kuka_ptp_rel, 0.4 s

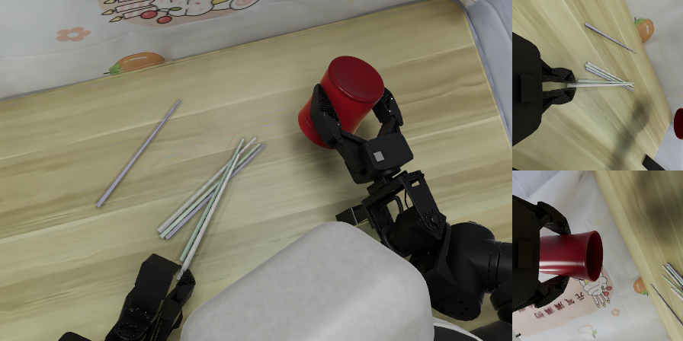R joints 10 -53 52 -115 134 47 40, 411 -211 201, 100 6 -4, -3 88 48, 88. L joints 30 42 -18 -144 19 61 -1, 229 121 27, 39 -40 -83, -70 -71 1, 8. Camera 141 19 1123, 19 -7 -98, -34 -94 0

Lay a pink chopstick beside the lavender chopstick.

R: GRIP(68.5)
L: PTP_REL {A1 -8.42, A2 4.96, A3 4.36, A4 3.11, A5 3.73, A6 1.35, A7 -10.08}
L: GRIP(0.0)
